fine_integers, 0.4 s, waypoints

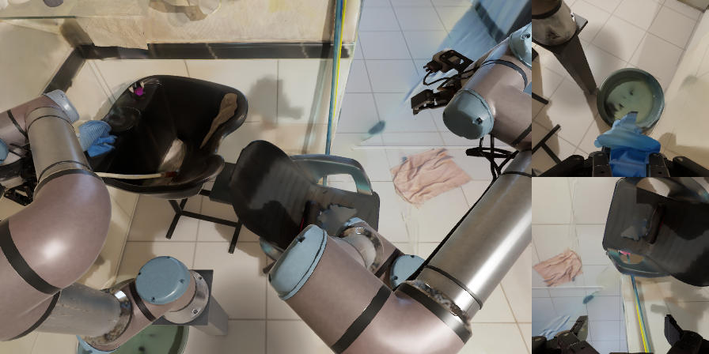R 373 -368 1119, 45 2 -90, 1 100 2, 88. L 203 663 928, -27 -9 -96, -47 88 5, 34. Camera -189 37 1689, 54 2 -84, 1 -100 -2
37334,-36828,111885,156,26803,285,8758,20266,66347,92779,7027,-27666,234,3415

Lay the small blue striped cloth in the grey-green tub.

37336,-36831,111889,157,26802,284,8760,8667,66830,78824,6935,-26908,681,0
